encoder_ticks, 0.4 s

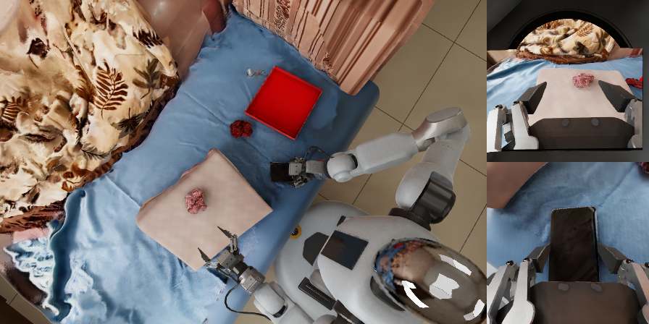R joints -71 32 -14 116 47 -30 20, 314 -177 14, 48 26 -84, 52 -85 4, 82. L joints 99 -73 -29 -129 -12 13 -3, 422 207 227, 95 -14 -27, -14 -99 2, 98. Camera 345 104 1517, 10 -14 -99, -83 -56 0
1235,2407,1889,3372,2586,1702,2279,82,3175,1217,1717,585,1907,2196,2019,98

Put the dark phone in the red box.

1231,2391,1897,3390,2602,1693,2285,41,3175,1217,1717,585,1907,2196,2019,98
